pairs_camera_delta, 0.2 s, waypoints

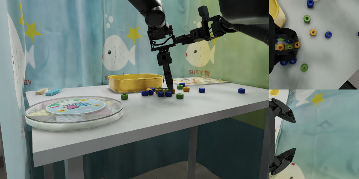R 247 -264 1226, -61 15 78, 77 -12 63, 92. L 158 3 919, 24 96 15, -16 20 -97, 26. Camera 194, 0 -98 -19

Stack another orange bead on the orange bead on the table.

L: position x=+2 y=-11 z=-2 rotation rx=-0.1 ry=-3.5 rz=-0.7 grip=-8
